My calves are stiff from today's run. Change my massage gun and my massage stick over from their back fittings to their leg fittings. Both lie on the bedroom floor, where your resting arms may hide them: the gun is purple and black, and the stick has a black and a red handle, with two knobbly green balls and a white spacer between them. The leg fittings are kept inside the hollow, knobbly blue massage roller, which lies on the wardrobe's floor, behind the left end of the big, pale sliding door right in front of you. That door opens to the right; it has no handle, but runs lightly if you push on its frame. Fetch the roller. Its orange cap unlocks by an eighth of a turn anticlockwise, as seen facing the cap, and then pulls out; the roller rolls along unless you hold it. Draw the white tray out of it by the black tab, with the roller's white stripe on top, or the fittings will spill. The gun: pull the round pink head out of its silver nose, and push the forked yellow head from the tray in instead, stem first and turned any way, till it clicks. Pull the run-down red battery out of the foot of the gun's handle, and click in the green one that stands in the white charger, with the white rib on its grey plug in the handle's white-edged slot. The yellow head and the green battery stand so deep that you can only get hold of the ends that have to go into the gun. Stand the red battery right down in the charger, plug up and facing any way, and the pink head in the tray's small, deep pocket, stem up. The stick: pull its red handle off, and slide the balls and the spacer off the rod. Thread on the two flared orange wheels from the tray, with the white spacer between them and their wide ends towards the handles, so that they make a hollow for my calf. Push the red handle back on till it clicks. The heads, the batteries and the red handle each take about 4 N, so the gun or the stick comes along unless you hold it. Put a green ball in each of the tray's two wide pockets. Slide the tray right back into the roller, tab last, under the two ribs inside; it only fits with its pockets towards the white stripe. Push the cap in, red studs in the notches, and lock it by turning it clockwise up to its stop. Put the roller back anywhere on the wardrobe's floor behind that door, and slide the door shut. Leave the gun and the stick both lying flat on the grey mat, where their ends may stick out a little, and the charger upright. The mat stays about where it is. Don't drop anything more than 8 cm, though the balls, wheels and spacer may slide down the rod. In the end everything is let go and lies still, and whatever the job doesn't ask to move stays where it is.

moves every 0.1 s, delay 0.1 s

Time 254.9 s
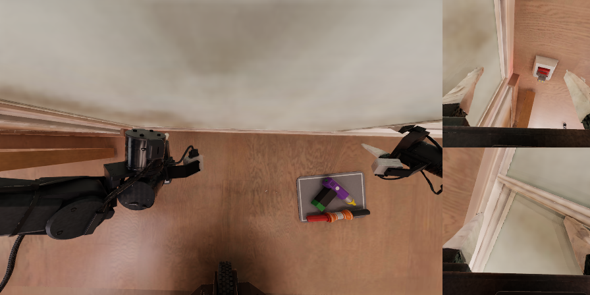C592 R617607259470578556463437569100 L457602244487595527499527404099

R490499501
R489499501
R490499501
R490499501
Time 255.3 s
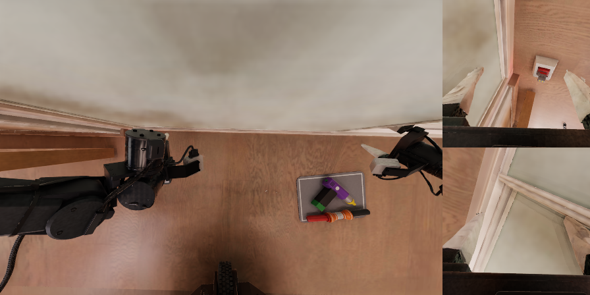C592 R616607259473578556464438570100 L457602244487595527499527404099

R490499501500498502500
R490499501500498502500
R491499501501497502500
R491499501501497502500
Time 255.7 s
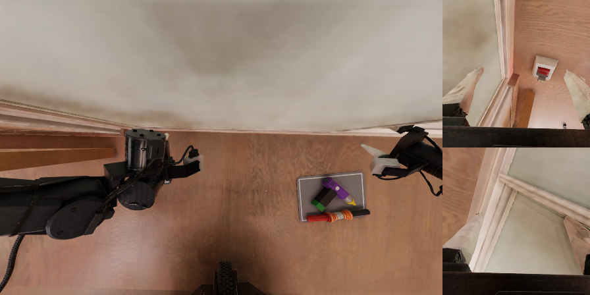C592 R616607259474579556464439570100 L457602244487595527499527404099

R491499502501497502500
R491500502501497502500
R491500502501497502500
R491499502501497502500
R491500501501497502500
R491500501501497502500
R491500502501497503500
